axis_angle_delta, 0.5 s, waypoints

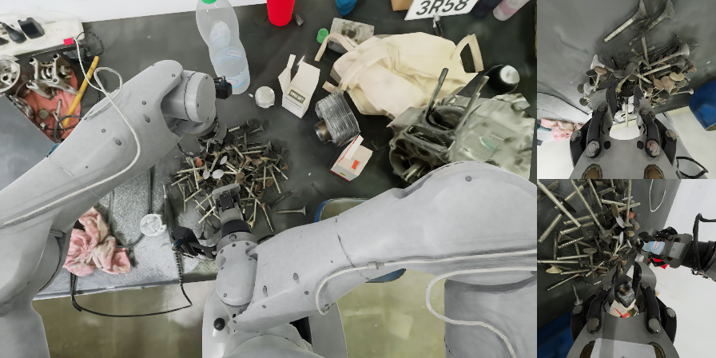R 374 59 147, 74 17 -65, 64 12 76, 24. L 501 71 94, -6 -10 -99, -32 -94 11, 24. Camera 289 -30 755, 17 -1 -99, -10 -99 -1

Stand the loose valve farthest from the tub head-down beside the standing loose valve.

right position: 1.6 0.6 0.6; rotation: -0.36 -0.91 0.20 7.7; gripper: 2.4
left position: -0.8 -1.3 0.9; rotation: 0.28 0.50 0.82 7.1; gripper: 0.0
